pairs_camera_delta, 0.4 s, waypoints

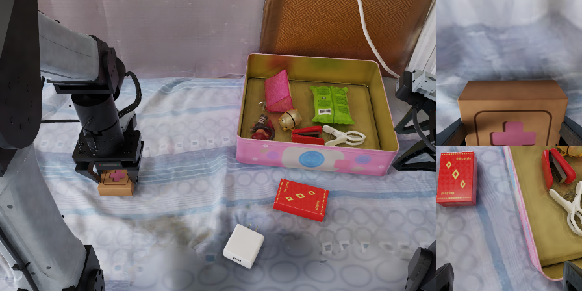R 295 -1 582, -56 40 72, 33 -69 65, 81. L -183 58 666, 0 70 72, 100 -1 1, 58. Camera 548, 0 -67 -74

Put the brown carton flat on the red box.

R: position x=+31 y=+0 z=+13 rotation rx=-0.7 ry=+1.7 rz=-3.2 grip=+1 | L: position x=+0 y=-2 z=-1 rotation rx=+0.5 ry=-0.1 rz=+0.0 grip=-3
